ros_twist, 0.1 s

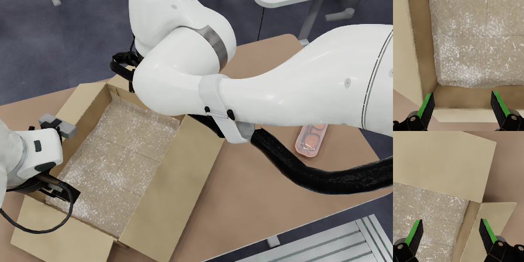R 570 -49 149, 9 4 -100, -47 -88 -8, 84. L 439 231 118, 5 -2 -100, -64 -77 -2, 85. Camera 149 -4 763, 47 -14 -87, -29 -96 0

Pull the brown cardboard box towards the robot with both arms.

right_twist: {linear: {x: 0.023, y: 0.038, z: -0.104}, angular: {x: -0.08, y: 0.27, z: -0.73}}
right_gripper: {position: 0.084}
left_twist: {linear: {x: -0.013, y: 0.005, z: 0.003}, angular: {x: 0.08, y: 0.17, z: -0.01}}
left_gripper: {position: 0.085}
